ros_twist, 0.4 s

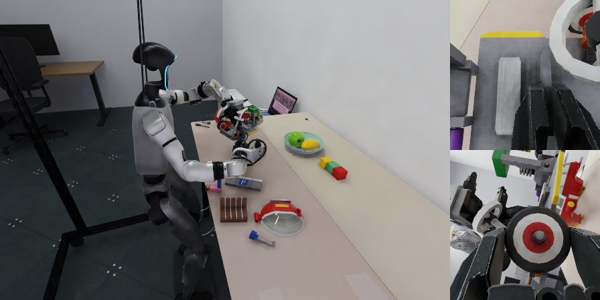R 328 -75 143, 37 91 19, 24 10 -96, 48. L 336 13 150, 34 -62 -71, -90 -42 -7, 6. Camera 69 -845 587, 20 83 -53, 97 -23 0

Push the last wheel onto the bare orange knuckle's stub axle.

right_twist: {linear: {x: 0.000, y: 0.002, z: 0.000}, angular: {x: 0.00, y: 0.00, z: 0.00}}
right_gripper: {position: 0.061}
left_twist: {linear: {x: -0.001, y: -0.003, z: 0.000}, angular: {x: -0.01, y: -0.01, z: -0.01}}
left_gripper: {position: 0.000}
